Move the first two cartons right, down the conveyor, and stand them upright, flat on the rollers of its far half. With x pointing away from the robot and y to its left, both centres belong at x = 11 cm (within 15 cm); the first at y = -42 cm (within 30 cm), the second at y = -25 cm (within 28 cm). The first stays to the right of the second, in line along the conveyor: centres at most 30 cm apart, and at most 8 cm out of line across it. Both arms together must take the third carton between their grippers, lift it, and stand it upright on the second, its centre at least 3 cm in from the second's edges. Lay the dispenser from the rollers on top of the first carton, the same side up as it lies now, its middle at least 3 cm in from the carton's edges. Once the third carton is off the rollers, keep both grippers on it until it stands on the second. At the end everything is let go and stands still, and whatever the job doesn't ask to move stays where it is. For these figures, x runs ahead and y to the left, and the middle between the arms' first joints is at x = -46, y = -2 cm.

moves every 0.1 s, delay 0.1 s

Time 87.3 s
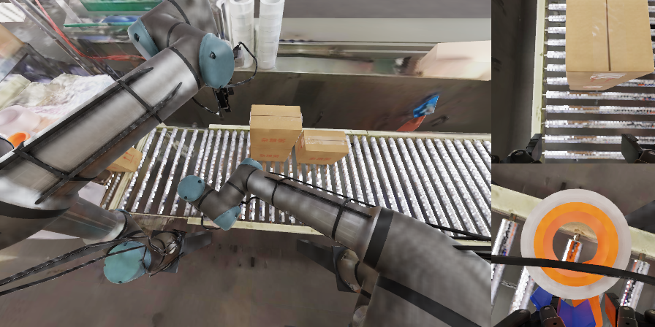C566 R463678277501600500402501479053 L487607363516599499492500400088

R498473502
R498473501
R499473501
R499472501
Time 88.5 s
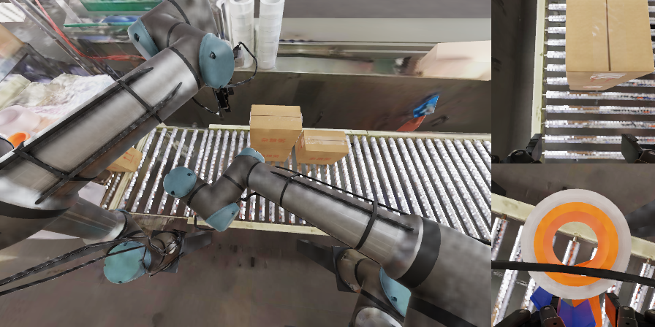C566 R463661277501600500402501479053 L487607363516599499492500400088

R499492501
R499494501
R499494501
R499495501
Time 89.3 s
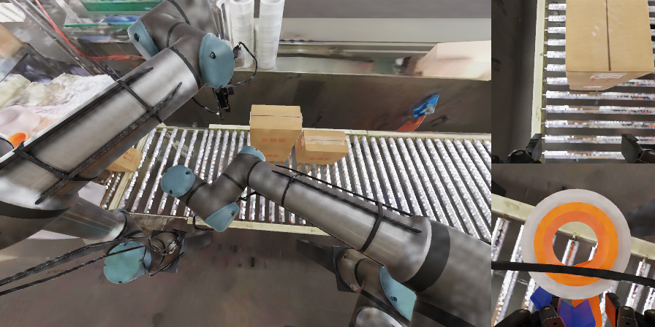C566 R462659277500600500402500479053 L487607363516599499492500400088

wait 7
R502501501
R505499503500498500490
R510497508500497500490
R516494512500494500490
R523489518500492500490
R530485523500490500490
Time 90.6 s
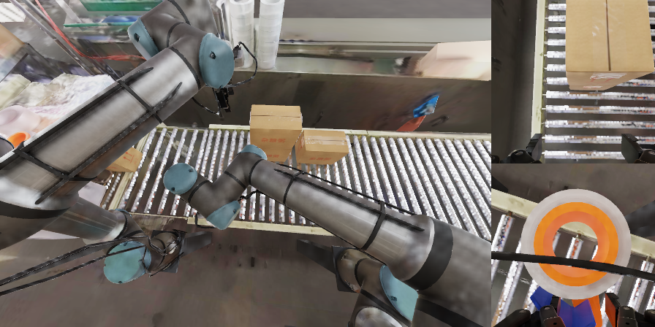C566 R464659279500600500403500477053 L487607363516599499492500400088

R538482527500488500490
R545480531500486500490
R552478533500484500490
R558477535500482500490
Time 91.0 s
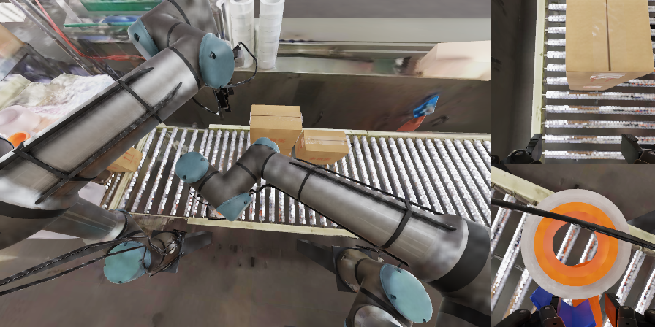C566 R474654286500600500406500466053 L487607363516599499492500400088

R564476536500480500490
R570476536500478500490
R575475534500477500490
R579475532500476500490
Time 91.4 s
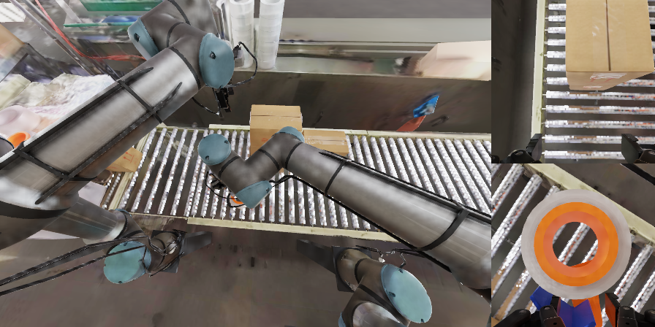C566 R490649295500600500413500450053 L487607363516599499492500400088

R582476529500475500490
R585476526500474500490
R587478522500474500490
R588479518500473500490
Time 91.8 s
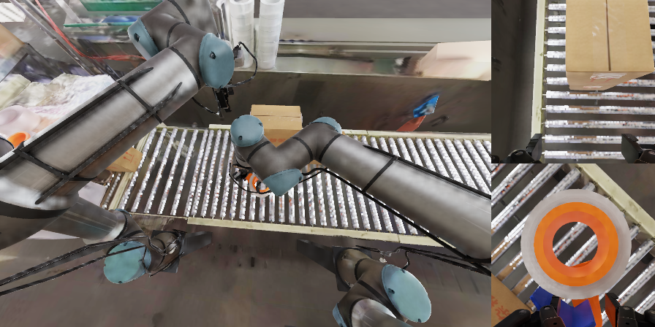C566 R510643303500600500426500433053 L487607363516599499492500400088

R588480514500473500490
R588482509500472500490
R587484505500472500490
R585486501500472500490
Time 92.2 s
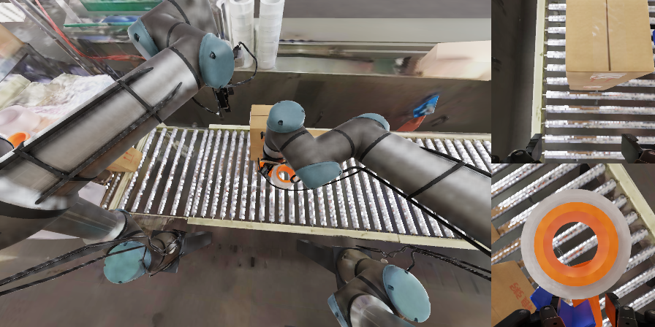C566 R531639306500600500443500418053 L487607363516599499492500400088

R582488497500473500490
R578490493500473500490
R574492490500474500490
R570494487500474500490
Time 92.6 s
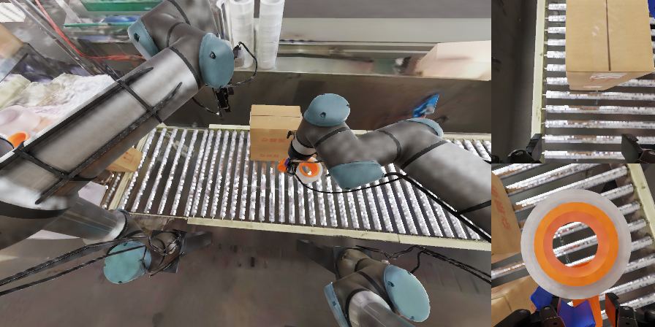C566 R548636306500600500460500408053 L487607363516599499492500400088

R566495485500475500490
R561497483500476500490
R556498482500478500490
R551499481500479500490
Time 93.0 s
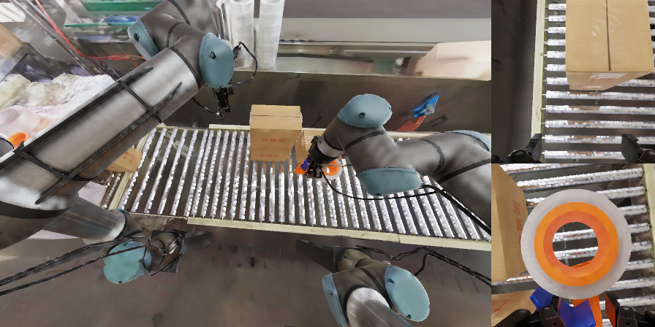C566 R566635302500600500483500401053 L487607363516599499492500400088

R545500481500481500490
R540501482500483500490
R535502483500484500490
R529502485500486500490
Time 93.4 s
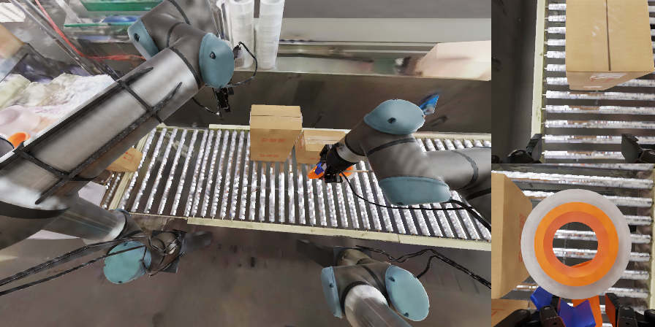C566 R576635298500600500497500400053 L487607363516599499492500400088

R524502487500489500490
R518502489500491500490
R513501492500494500490
R508501494500496500490
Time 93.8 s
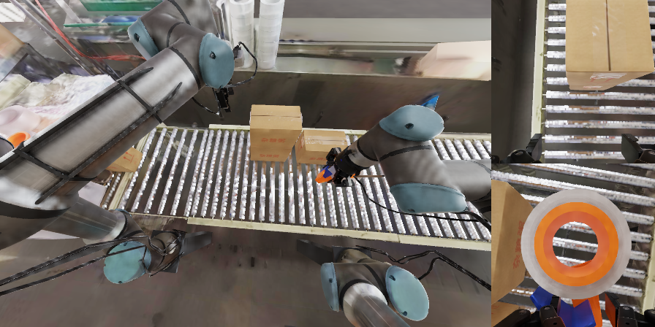C566 R582635295500600500508500400053 L487607363516599499492500400088

R504500496
R502500498
hold
hold
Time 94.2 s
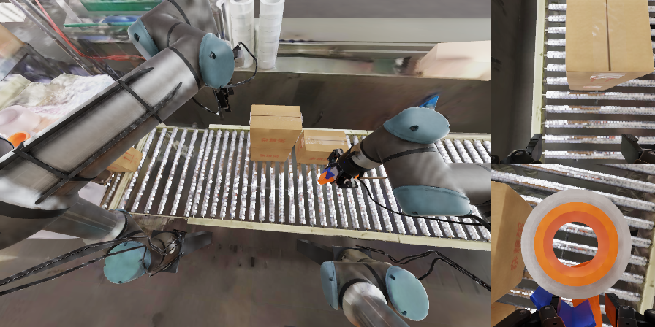C566 R583635295500600500510500400053 L487607363516599499492500400088

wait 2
R500500505
R501501511
R501501517
R502500523
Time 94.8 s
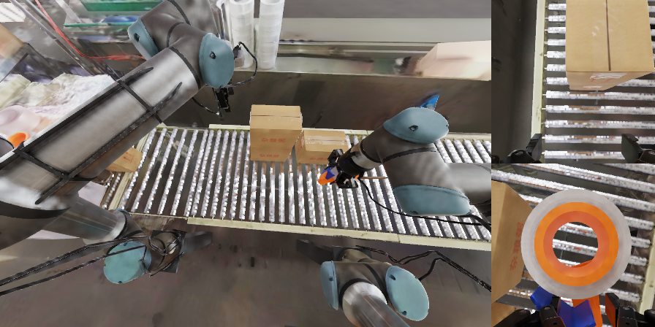C566 R584636295500600500510500400053 L487607363516599499492500400088

R502500525
R502500527
R502500527
R502500527
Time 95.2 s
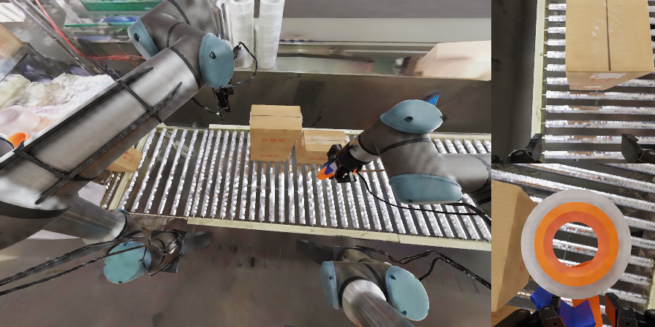C566 R584636301500600500510500400053 L487607363516599499492500400088

R501499521
R501499521
R501499522
R502500524
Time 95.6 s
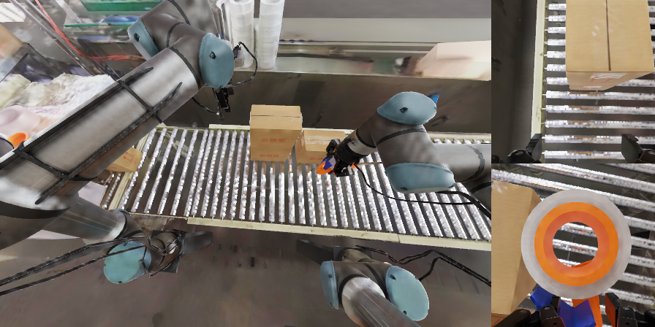C566 R585636305500600500510500400053 L487607363516599499492500400088

R502500526
R502500526
R502500527
R502500527
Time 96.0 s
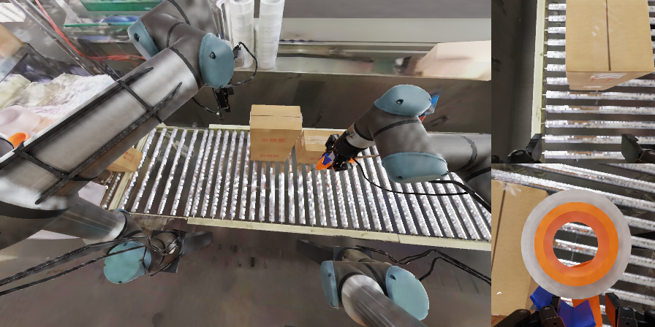C566 R585636311500600500510500400053 L487607363516599499492500400088

R502500527
R501500521
R501500521
R501500522
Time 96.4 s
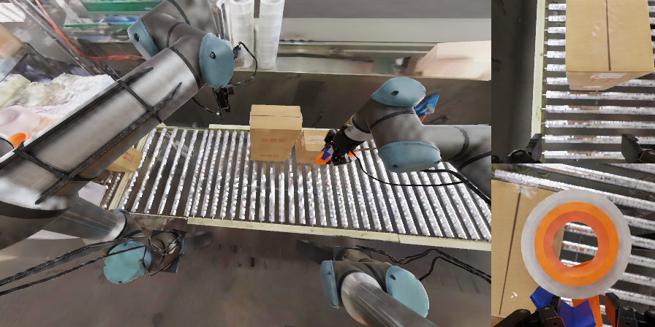C566 R585636316500600500510500400053 L487607363516599499492500400088

R502500524
R502500525
R502500526
R502500527
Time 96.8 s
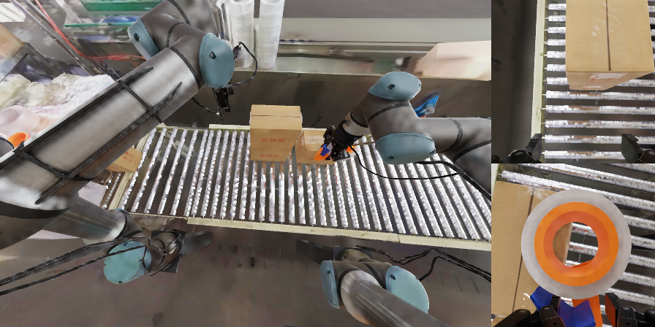C566 R586637321500600500510500400053 L487607363516599499492500400088

R502500527
R502500527
R501500522
R501501520
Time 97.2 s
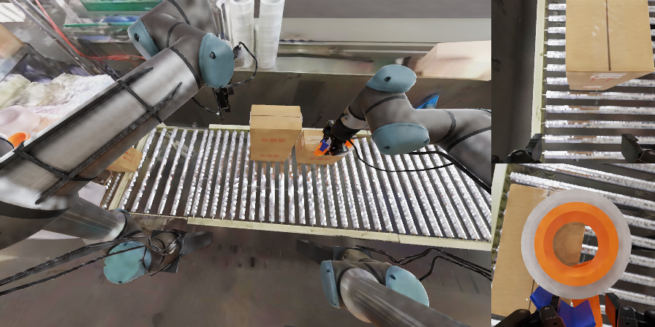C566 R586637327500600500510500400053 L487607363516599499492500400088

R501502519
R501503519
R501504519
R501504518
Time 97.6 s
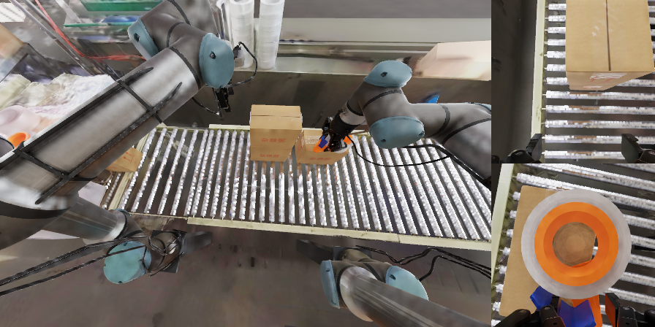C566 R587637331500600500510500400053 L487607363516599499492500400088

R501504517
R501503515
R501503514
R501502513
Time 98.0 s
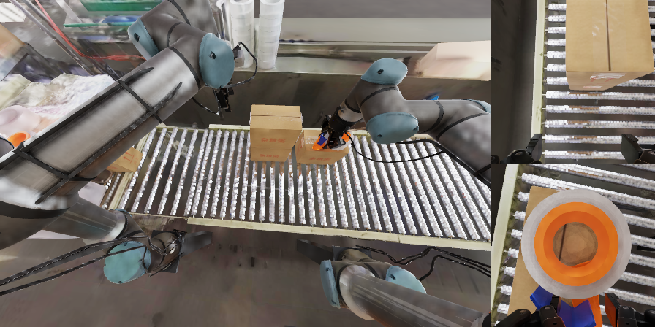C566 R587638335500600500510500400053 L487607363516599499492500400088

R501503511
R501504509
R500505507
R500505506
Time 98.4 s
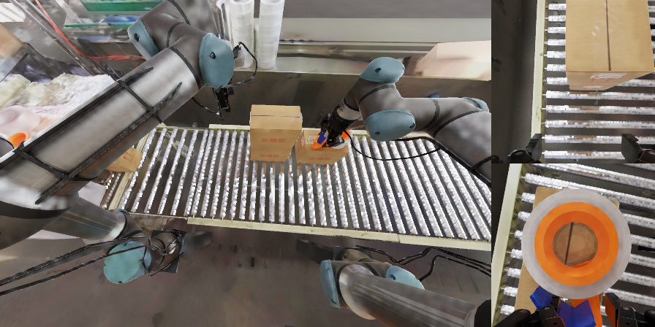C566 R587639337500600500510500400053 L487607363516599499492500400088

R500505505
R500505505
R500505504
R500505504
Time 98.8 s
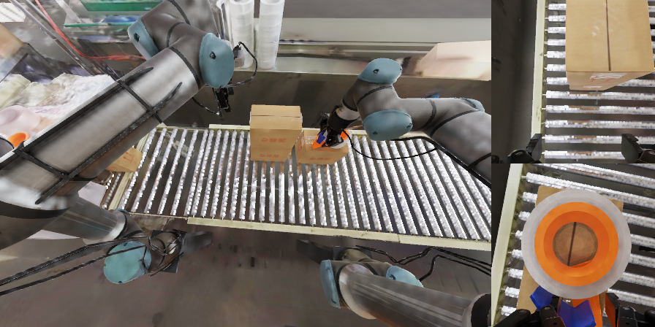C566 R587640338500600500510500400053 L487607363516599499492500400088

R500505503
R500505503
R500505502
R500505502
